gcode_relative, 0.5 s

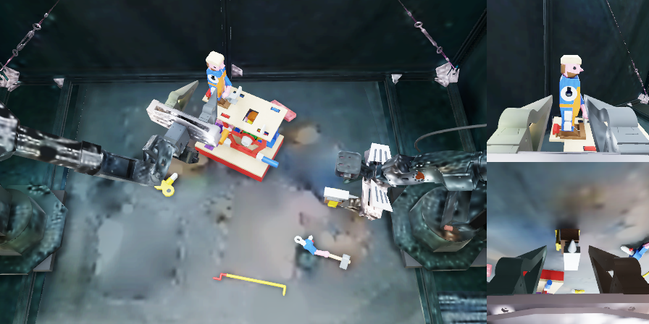R 68 -264 52, 12 51 -85, -98 21 -1, 55. L 216 46 241, 89 -45 0, -45 -89 5, 40. Camera -313 -21 961, 45 -1 -89, -1 -100 1

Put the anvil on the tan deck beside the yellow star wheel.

T1 G91 G1 X2.3 Y8.2 Z-14.3 A0.0 B0.0 C0.0 S55.2
T2 G91 G1 X0.0 Y0.0 Z0.0 A0.0 B0.0 C0.0 S39.2
